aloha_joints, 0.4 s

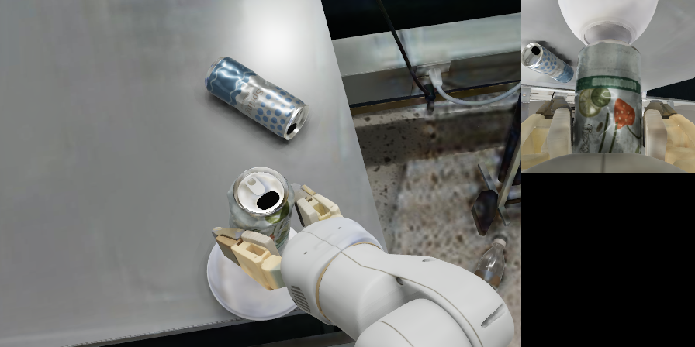R joints -37 8 66 89 -7 29 -183, 557 -28 148, 73 42 -54, -50 87 -1, 81. Camera 171 22 938, 48 -6 -87, -13 -99 0
[-0.644, 0.145, 1.145, 1.549, -0.126, 0.504, -3.193, 0.48]

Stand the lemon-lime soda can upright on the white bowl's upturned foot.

[-0.647, 0.152, 1.147, 1.578, -0.137, 0.474, -3.186, 0.46]
